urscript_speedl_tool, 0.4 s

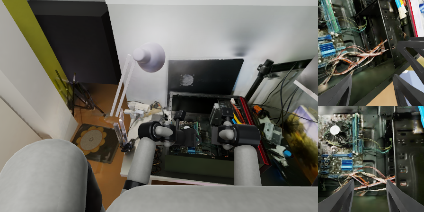R 252 572 367, 8 84 53, 99 0 -13, 44. L 144 577 353, 73 63 26, 68 -65 -33, 55. Base. Camera 803, 0 72 69, 100 0 0

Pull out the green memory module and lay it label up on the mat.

speedl(in_tool([0.000, 0.000, 0.000, 0.00, 0.00, 0.00]), a=5) # right
rq_move(131) # right
speedl(in_tool([0.000, 0.000, 0.000, 0.00, 0.00, 0.00]), a=5) # left
rq_move(102) # left
set_base([0.050, 0.010, 0.015])
